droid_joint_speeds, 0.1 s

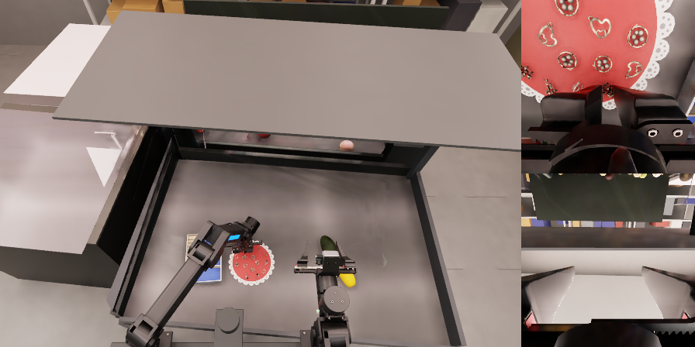R joints 0 3 2 -1 2 0, 246 -252 490, 100 -3 -6, 2 100 -2, 84. L joints -33 178 120 -26 -6 -37, 412 -4 15, 12 1 -99, -8 100 0, 14. Camera -93 -47 1344, 57 -2 -82, -1 -100 2

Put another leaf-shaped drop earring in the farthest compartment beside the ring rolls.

[0.00, 0.00, 0.00, 0.00, 0.00, 0.00, 0.00, -0.02, -0.21, -0.22, 0.03, -0.02, -0.02, 0.91]
